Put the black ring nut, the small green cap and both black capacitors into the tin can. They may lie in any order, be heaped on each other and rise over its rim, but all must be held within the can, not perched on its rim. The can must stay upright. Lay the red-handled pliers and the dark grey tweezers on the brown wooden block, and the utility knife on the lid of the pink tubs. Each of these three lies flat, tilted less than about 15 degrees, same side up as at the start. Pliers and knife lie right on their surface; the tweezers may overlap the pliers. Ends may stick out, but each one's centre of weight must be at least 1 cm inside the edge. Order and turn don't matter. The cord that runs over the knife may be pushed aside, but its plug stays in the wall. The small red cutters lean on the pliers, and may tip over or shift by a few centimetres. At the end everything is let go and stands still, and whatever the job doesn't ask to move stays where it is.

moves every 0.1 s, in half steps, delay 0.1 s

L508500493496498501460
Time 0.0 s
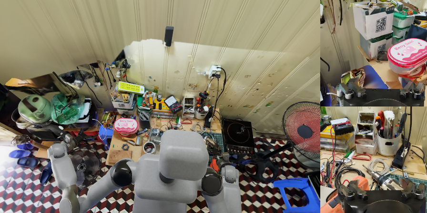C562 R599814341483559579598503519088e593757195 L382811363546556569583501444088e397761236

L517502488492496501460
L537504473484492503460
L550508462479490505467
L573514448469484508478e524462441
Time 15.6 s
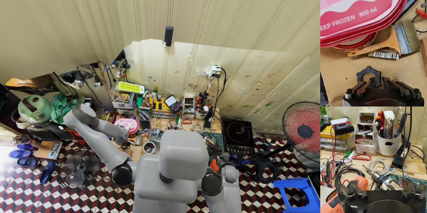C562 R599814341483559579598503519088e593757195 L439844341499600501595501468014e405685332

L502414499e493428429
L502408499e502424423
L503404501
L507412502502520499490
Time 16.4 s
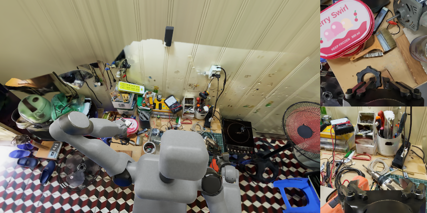C562 R599814341483559579598503519088e593757195 L445814340501600502582501443014e413659312

L581500471498562501490
L585502471498566501490e575488553
L585502471498566501490e590484554
L581504471498568501490
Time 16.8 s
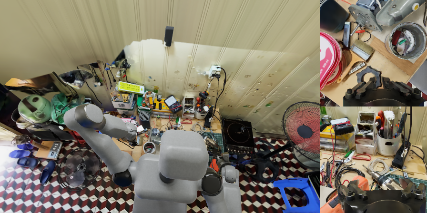C562 R599814341483559579598503519088e593757195 L461814336500600502549502413014e426655321

L579504471498568501490
L577504472498564501490
L573504473498564501490
L560502478497554499490
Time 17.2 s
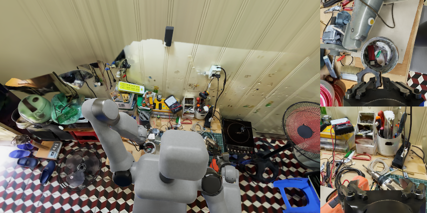C562 R599814341483559579598503519088e593757195 L477814332501600501505501400014e441655329

L549502482498544501490
L534502489500528500490
L523502494500520500490e504512513
L509500497500510500490e491510510
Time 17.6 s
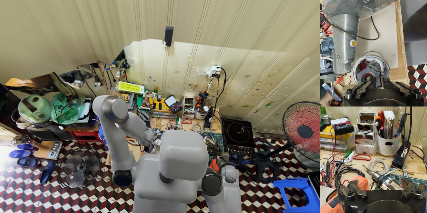C562 R599814341483559579598503519088e593757195 L485815329501600501477501403014e449655333

L508500497
hold
hold
hold
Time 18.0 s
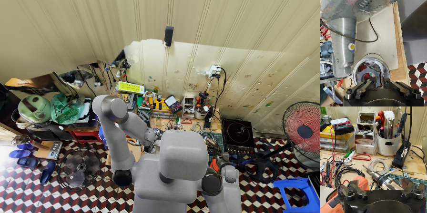C562 R599814341483559579598503519088e593757195 L486815328501600500475501403014e449657334

hold
L500506500
L500510500
L498522501
L497532503
L497542503e501546546
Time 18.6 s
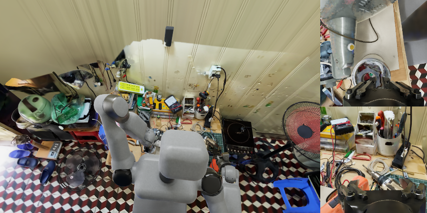C562 R599814341483559579598503519088e593757195 L486817328501600501475501403013e449660337

L499548503e498556551
L501546502
L499540504
L499528504
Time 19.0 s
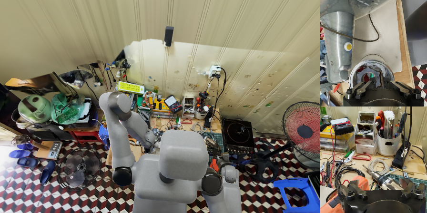C562 R599814341483559579598503519088e593757195 L486826329501600501475501403013e450668346

L499518504
L499508503e492514507
L499504503e489508504
hold
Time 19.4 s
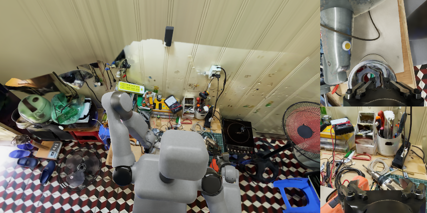C562 R599814341483559579598503519088e593757195 L486829329501600500475500403013e451672348

hold
hold
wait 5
L500500500500500500514
L500498500500500500505
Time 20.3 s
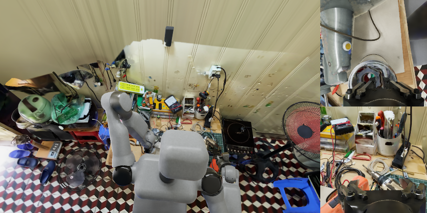C562 R599814341483559579598503519088e593757195 L486829329501600500475501403014e450673349

hold
hold
L499492498
L499486498
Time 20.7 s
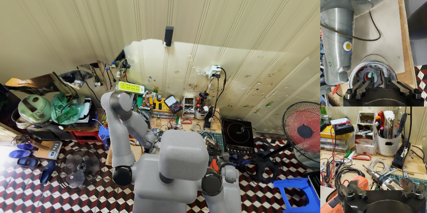C562 R599814341483559579598503519088e593757195 L486829330501600501475501403019e450672348

L499468498
L499454498
L502434499499502498500
L502420499499506498500
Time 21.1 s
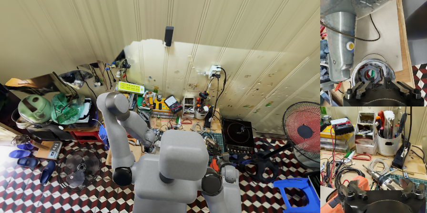C562 R599814341483559579598503519088e593757195 L486822330501600500475500403019e447666342

L517430530499516498500
L532448557499524496500e506458454
L546472588499526496500e518488492
L550486597499526498500
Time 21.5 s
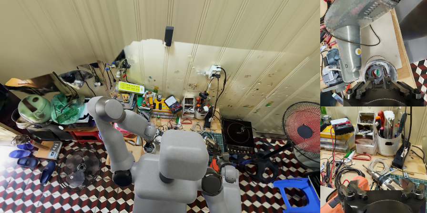C562 R599814341483559579598503519088e593757195 L490810335503600497462498408019e445656332

L562496604499526496500
L567500604496528495500e511544551
L580500606496528495500e508560563
L596500603495528491500
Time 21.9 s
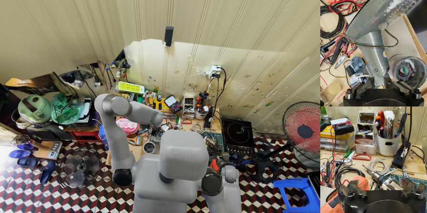C562 R599814341483559579598503519088e593757195 L502809355503600493444496417019e450661339

L605504593497532492500
L606508589498532494500e542574562
L596536571496534493500e529600568
L589562559494534487500
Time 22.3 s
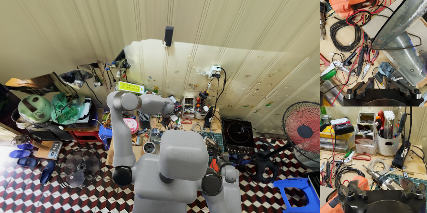C562 R599814341483559579598503519088e593757195 L521810372506599490426497433019e457674350

L553588533495532491500
L527598518496528493500e507608546
L507588502497518497500e483602537
L508570491495508497500
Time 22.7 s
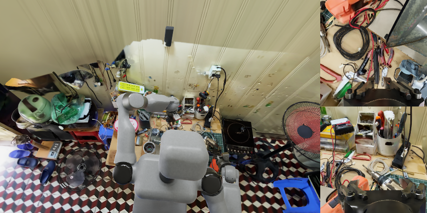C562 R599814341483559579598503519088e593757195 L530827379508599486413500452019e462693360

L508542491
L505526496e482542510
L499512498e477530506
L504504494
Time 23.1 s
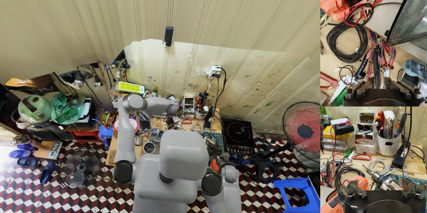C562 R599814341483559579598503519088e593757195 L531835378508598484411500454019e460703363

hold
hold
hold
hold
L501506497500498500511
